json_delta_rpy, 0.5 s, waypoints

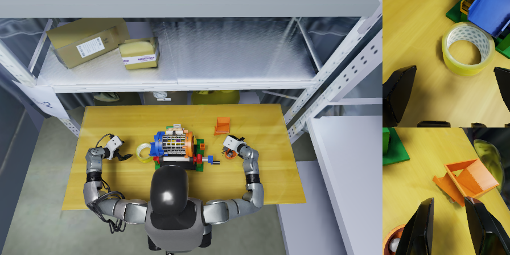R 363 -244 138, 69 43 -58, 72 -49 50, 28. L 311 262 123, 44 -61 -66, -81 -59 1, 80. Camera -82 -38 1116, 46 -2 -89, 0 -100 2

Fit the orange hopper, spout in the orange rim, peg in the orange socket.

{"right": {"position": {"x": 27.0, "y": 11.1, "z": -15.1}, "rotation": {"roll": -18.5, "pitch": 1.5, "yaw": 9.3}, "grip": 0.34}, "left": {"position": {"x": 0.1, "y": 2.3, "z": 1.4}, "rotation": {"roll": 0.3, "pitch": -0.1, "yaw": 0.1}}}
